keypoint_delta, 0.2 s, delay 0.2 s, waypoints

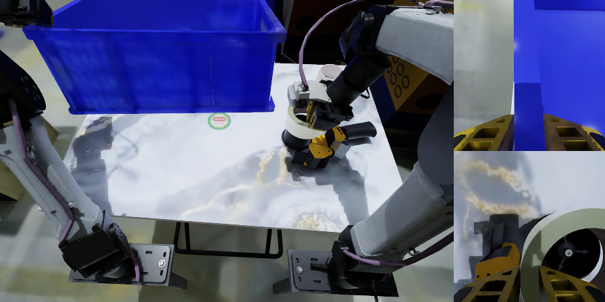R 201 434 361, -31 95 1, -1 -1 100, 13. L -415 278 522, 4 85 53, 100 -6 2, 21. Camera 562, -1 84 54, 100 1 0

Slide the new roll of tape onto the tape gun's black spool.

R496498499501501514501501487 L499504497481501499522499500
